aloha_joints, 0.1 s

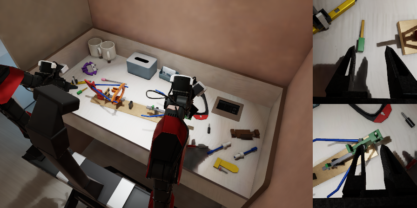R joints 18 97 -82 33 -10 35, 374 -235 201, 71 4 -71, -24 -93 -29, 19. L joints 14 86 -28 -8 -19 6, 287 369 76, 73 -8 -68, 2 -99 13, 36. Camera -192 -428 854, 57 35 -74, 52 -85 0
[0.244, 1.497, -0.483, -0.140, -0.325, 0.109, 0.36, 0.316, 1.699, -1.429, 0.568, -0.172, 0.614, 0.19]

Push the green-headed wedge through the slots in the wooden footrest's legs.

[0.271, 1.520, -0.387, -0.262, -0.333, 0.202, 0.35, 0.316, 1.699, -1.429, 0.568, -0.172, 0.614, 0.20]
